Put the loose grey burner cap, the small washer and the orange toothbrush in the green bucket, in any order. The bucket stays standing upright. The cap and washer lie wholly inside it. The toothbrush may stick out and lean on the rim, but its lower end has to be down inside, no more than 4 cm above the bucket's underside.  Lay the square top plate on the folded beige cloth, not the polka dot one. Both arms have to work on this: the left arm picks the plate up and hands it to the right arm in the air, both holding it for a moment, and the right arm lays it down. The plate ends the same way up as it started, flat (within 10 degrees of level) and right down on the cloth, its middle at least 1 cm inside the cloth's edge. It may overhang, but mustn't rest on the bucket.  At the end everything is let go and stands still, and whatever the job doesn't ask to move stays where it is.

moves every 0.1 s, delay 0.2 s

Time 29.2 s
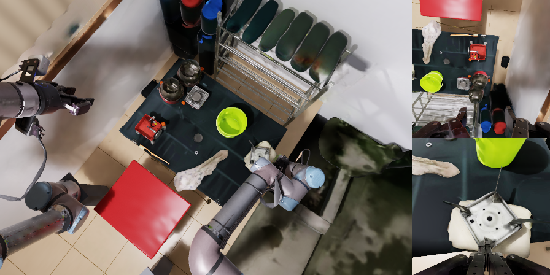C578 R576814284468591526565501576003 L411676320524588540415500552060

R499504500
R500502500500500500521
R500501500500500500521
R500501500500500500521
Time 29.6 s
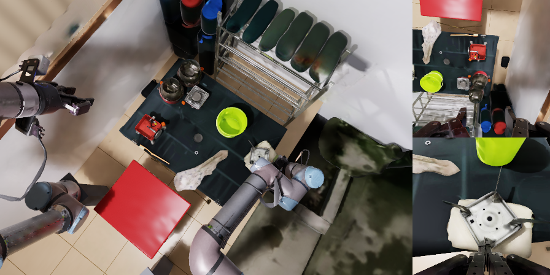C578 R576815284468591526565501576003 L411676320524588540415500552060

R500500500500500500521
R502494498500500500520
R504489497500500500510
R505483495500500500510
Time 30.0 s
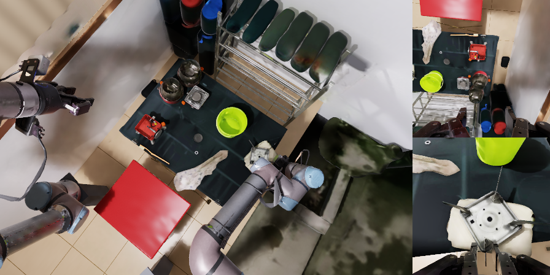C578 R576815284468591526565501576024 L411676320524588540415500552060

R506479494500500500510
R505482495
R506479495
R506479495
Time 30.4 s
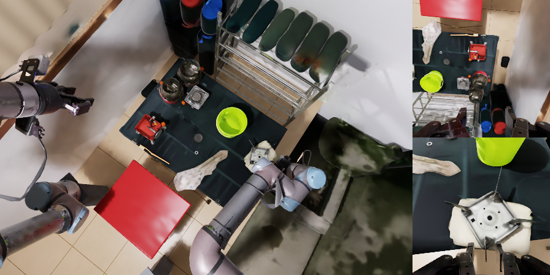C578 R577813283468591526565502576034 L411676320524588540415500552060

R507477495
R508476494
R506480496
R504485497
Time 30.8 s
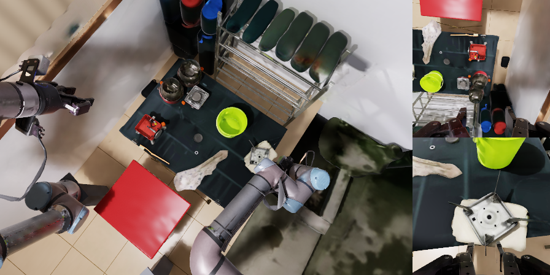C578 R579809282468591526565502576034 L411676320524588540415500552060

R502489498
R501493499
R501495500
R500496500
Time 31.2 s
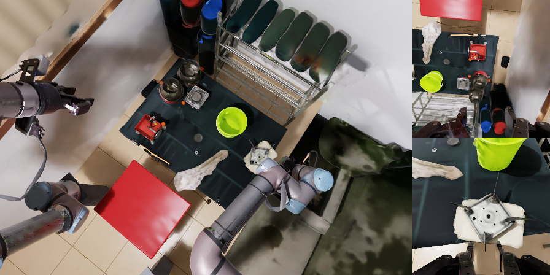C578 R580805281468591526565502576034 L411676320524588540415500552060

R500496500
R500497500
R500497500
R500497500
R500497500
R500497500
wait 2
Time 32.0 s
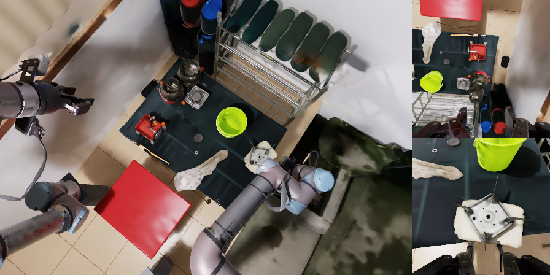C578 R580804281468591526565501576034 L411676320524588540415500552060

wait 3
R497501502500498499500
R488502508501493497500
R473503517501486494500
R454506527502476491500
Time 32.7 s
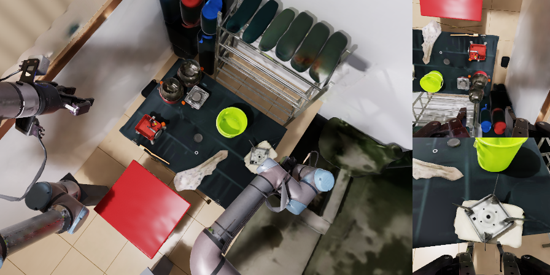C578 R580804281468591526564501576034 L411676320524588540415500552060

R436508535502467488500
R418509541502458486500
R403511544503450484500
R390511544503443483500
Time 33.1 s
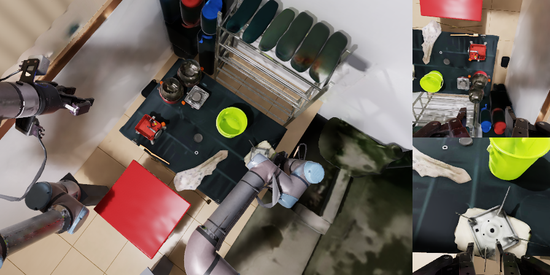C578 R571805287470593522550496586034 L411676320524588540415500552060

R381512540503438482500
R375512535503435482500
R403509524502450486500
R403509518502449486500
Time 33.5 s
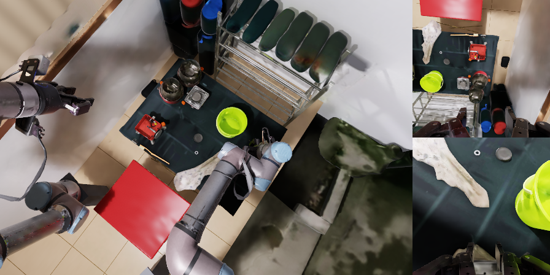C578 R546807298476596512506490599034 L411676320524588540415500552060

R403509512502448486500
R399509508501445486500
R398509504501444486500
R405508499501446487500
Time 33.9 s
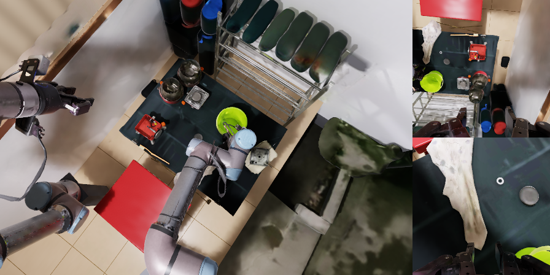C578 R521809303485599504461490591034 L411676320524588540415500552060

R416507496500452489500
R432506494500460491500
R450505494500471493500
R468503496500481496500
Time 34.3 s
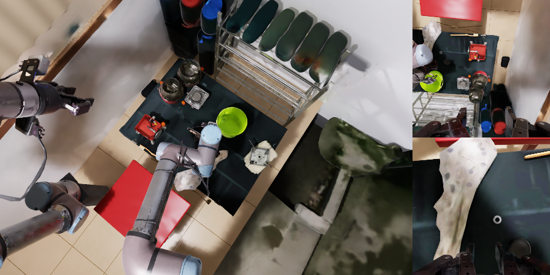C578 R498811304495600501424496565034 L411676320524588540415500552060

R482502497500489497500
R490502498500495499500
R495502499
R497502499
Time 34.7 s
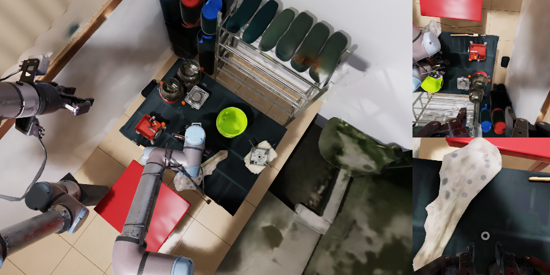C578 R489811303499600500413499549034 L411676320524588540415500552060

R498501500
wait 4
R499507499
R499511499
R500516498
R500519498
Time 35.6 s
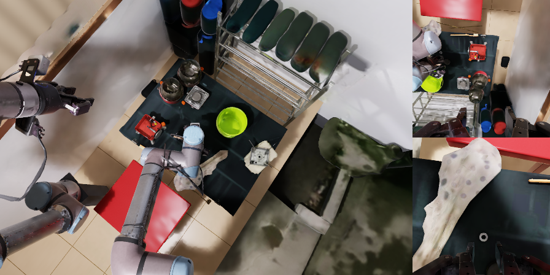C578 R488812303500600500412499548034 L411676320524588540415500552060

R500517498
R500516498
R500515498
R500515498
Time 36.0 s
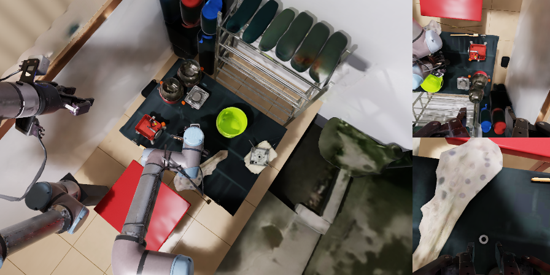C578 R488815303500600501412499548034 L411676320524588540415500552060

R500514499
R500514499
R500513499
R500512499
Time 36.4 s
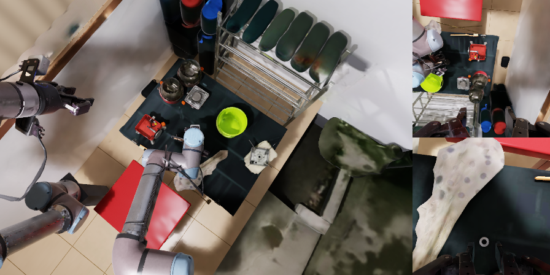C578 R488818302500600501412499548034 L411676320524588540415500552060

R500511499
R500510499
R500509499
R500509499
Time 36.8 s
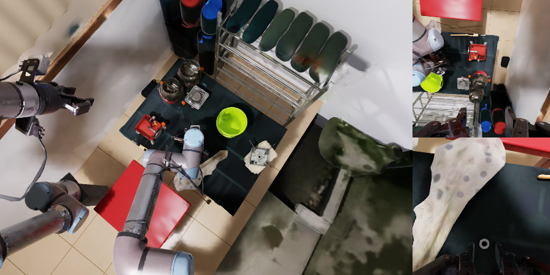C578 R488820302500600501412499548034 L411676320524588540415500552060

R500508499
R500508499
R500508499
R500508499
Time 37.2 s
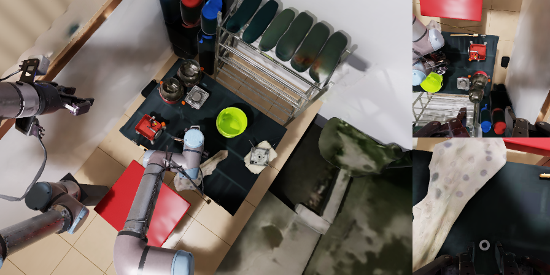C578 R488822302500600501412499548034 L411676320524588540415500552060

R500507499
R500507499
R500506499
R500506499
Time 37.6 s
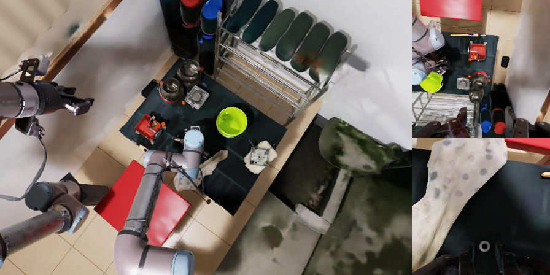C578 R488823302500600501412499548034 L411676320524588540415500552060

R500506499
R500506499
R500507499
R500507499
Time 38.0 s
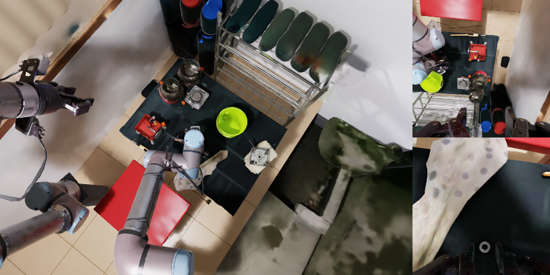C578 R488824302500600501412499548034 L411676320524588540415500552060

R500506499
R500505499
R500504499
R500504499
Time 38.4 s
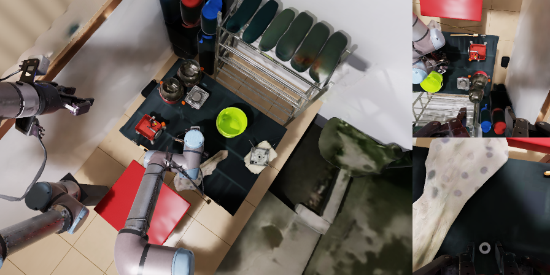C578 R488824302500600501412499548034 L411676320524588540415500552060

R500503499
R500502499
hold
hold
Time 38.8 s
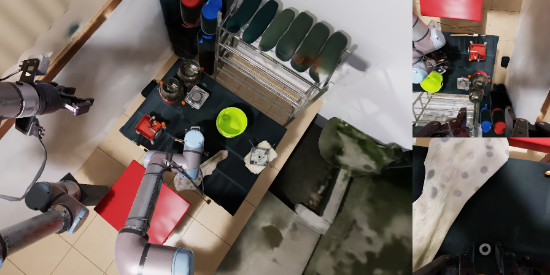C578 R488825302500600500412499548034 L411676320524588540415500552060

hold
R500501500500500500466
R500501500500500500466
R500500500500500500466
hold
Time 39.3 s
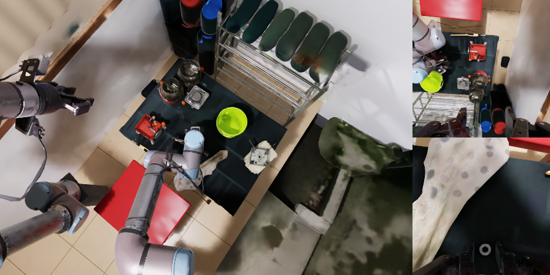C578 R488825302500600500412499548034 L411676320524588540415500552060

R501499498499500499479
R500497498499500499485
R500497499499500499485
R500497499499500500485
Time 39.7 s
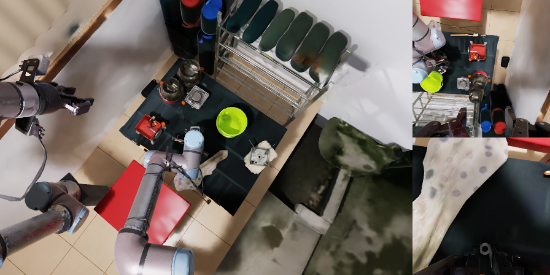C578 R488825302499600501412499548016 L411676320524588540415500552060

R500493500
R500489501
R501483501
R501478502
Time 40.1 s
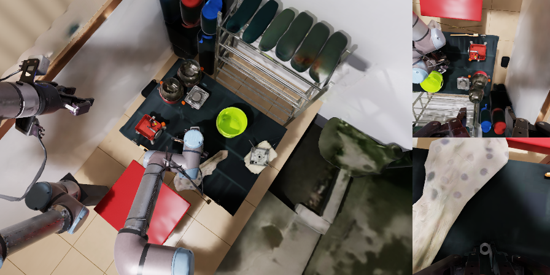C578 R488825302500600499412500548016 L411676320524588540415500552060

R501475501
R501476501
R501481501
R501487501
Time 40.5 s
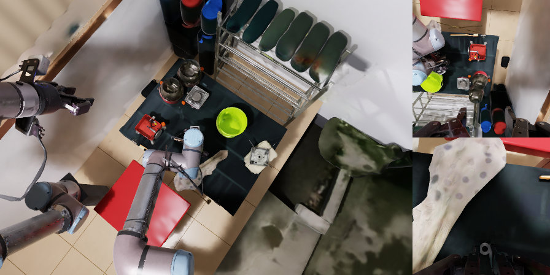C578 R488821302500600499412500548016 L411676320524588540415500552060

R501491501
R501494501
R501495502
R501496502
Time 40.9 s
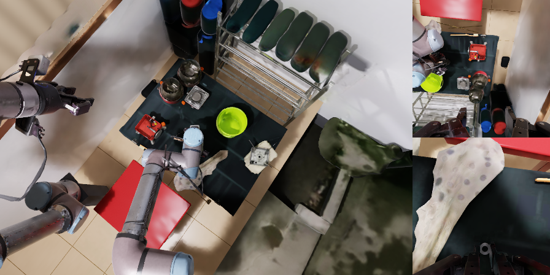C578 R488818302500600499412500548016 L411676320524588540415500552060

R501497501
R500497501
R500498501
R500498501
